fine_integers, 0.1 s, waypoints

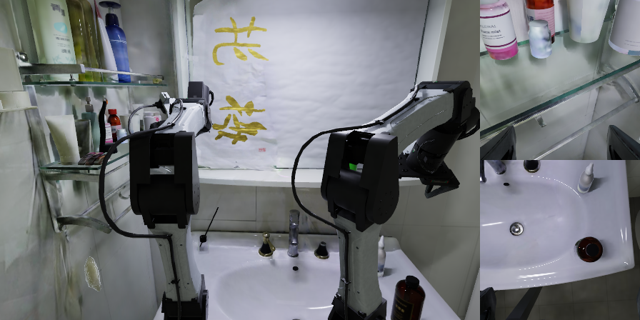R 194 -326 419, 46 -1 -89, -6 -100 -1, 98. L 334 315 517, 48 82 -31, 86 -51 -2, 63. Camera -402 19 665, 96 7 -28, 7 -100 -1
19377,-32611,41858,30500,-891,7443,9820,33366,31491,51740,-18794,-10576,-13436,6330

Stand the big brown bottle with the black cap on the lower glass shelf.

19372,-32626,41895,30604,-871,7519,9820,34301,18525,48740,-22449,-6328,-16145,9815
